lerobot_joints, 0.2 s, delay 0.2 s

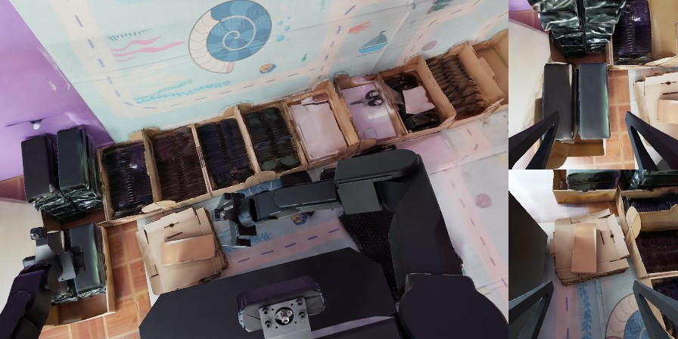R joints -52 21 104 -84 -49 8 17, 332 62 185, 5 71 -70, 100 -6 1, 99. L joints -8 -66 -23 95 67 13 -33, 343 471 224, 51 0 -86, -1 -100 -1, 82. Camera 96 30 1182, 35 -9 -93, -24 -97 0
{"right_j1.pos": -52.5, "right_j2.pos": 21.4, "right_j3.pos": 104.3, "right_j4.pos": -84.5, "right_j5.pos": -48.7, "right_j6.pos": 8.3, "right_j7.pos": 16.8, "right_grip.pos": 99, "left_j1.pos": -7.7, "left_j2.pos": -65.7, "left_j3.pos": -22.8, "left_j4.pos": 94.5, "left_j5.pos": 66.5, "left_j6.pos": 13.4, "left_j7.pos": -32.6, "left_grip.pos": 82}

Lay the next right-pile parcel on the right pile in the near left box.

{"right_j1.pos": -52.5, "right_j2.pos": 21.4, "right_j3.pos": 104.3, "right_j4.pos": -84.5, "right_j5.pos": -48.7, "right_j6.pos": 8.3, "right_j7.pos": 16.8, "right_grip.pos": 100, "left_j1.pos": -8.5, "left_j2.pos": -65.5, "left_j3.pos": -22.4, "left_j4.pos": 94.6, "left_j5.pos": 66.9, "left_j6.pos": 12.9, "left_j7.pos": -32.1, "left_grip.pos": 82}
